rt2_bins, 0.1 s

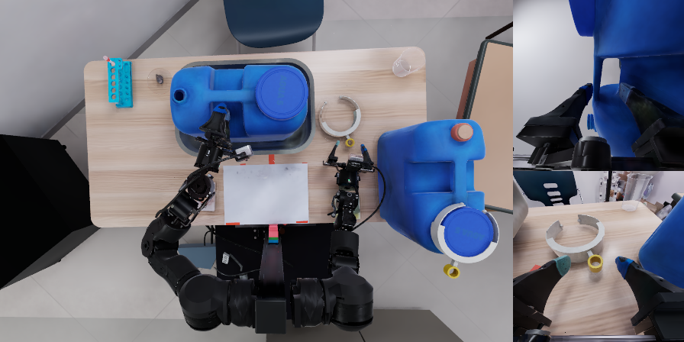R 357 -263 51, 91 -17 -37, -18 -98 1, 73. L 437 111 388, 95 -30 -9, -9 0 -100, 42. Camera 304 0 1214, -2 5 -100, -3 -100 -4

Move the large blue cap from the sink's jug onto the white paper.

0 127 130 136 128 129 133 55 119 130 129 125 132 127 140
